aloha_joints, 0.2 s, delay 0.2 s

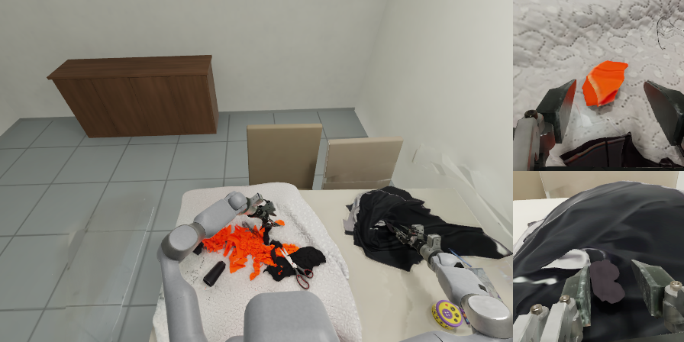R joints -136 -12 61 61 102 12 -27, 597 -653 84, 87 11 -47, 14 -99 1, 40. L joints 143 75 -86 -57 -82 11 41, 654 -55 94, 15 -65 -74, -98 -22 -1, 59. Camera -57 47 1202, 69 0 -72, -3 -100 -2
[2.497, 1.303, -1.496, -0.992, -1.437, 0.192, 0.712, 0.67, -2.367, -0.211, 1.071, 1.058, 1.787, 0.218, -0.479, 0.46]

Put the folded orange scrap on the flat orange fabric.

[2.504, 1.298, -1.508, -0.992, -1.431, 0.196, 0.713, 0.68, -2.301, -0.176, 1.073, 1.090, 1.741, 0.170, -0.471, 0.47]
